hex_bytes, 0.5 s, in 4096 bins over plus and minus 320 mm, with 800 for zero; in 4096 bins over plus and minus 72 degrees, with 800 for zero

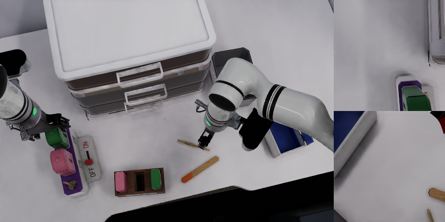R 110 913 196, -1 100 -5, -56 -4 -83, 49. L -266 791 181, 0 100 0, 96 0 27, 56. Camera 978, 0 96 28, 100 0 0

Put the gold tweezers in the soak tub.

78C8A38558397EB67633780080080080080080015C
